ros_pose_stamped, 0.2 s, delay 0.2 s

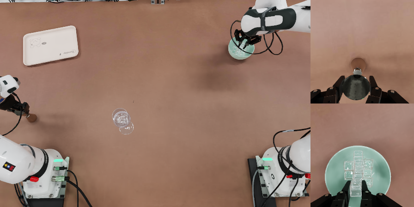R 592 -431 82, -1 0 -100, -36 -93 0, 23. L 227 641 113, -1 4 -100, -7 -100 -4, 48. Camera -101 17 1040, 36 1 -93, -1 -100 -1
right_pose: {position: {x: 0.5919, y: -0.4307, z: 0.0817}, orientation: {x: -0.983, y: 0.185, z: 0.007, w: 0.000}}
right_gripper: {position: 0.0225}
left_pose: {position: {x: 0.2271, y: 0.6407, z: 0.1135}, orientation: {x: -0.999, y: 0.034, z: 0.007, w: 0.018}}
left_gripper: {position: 0.0476}

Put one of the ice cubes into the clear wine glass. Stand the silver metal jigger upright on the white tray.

right_pose: {position: {x: 0.5652, y: -0.4007, z: 0.1388}, orientation: {x: -0.993, y: 0.122, z: 0.002, w: 0.001}}
right_gripper: {position: 0.0000}
left_pose: {position: {x: 0.2324, y: 0.6316, z: 0.1480}, orientation: {x: -1.000, y: 0.030, z: 0.000, w: 0.002}}
left_gripper: {position: 0.0078}
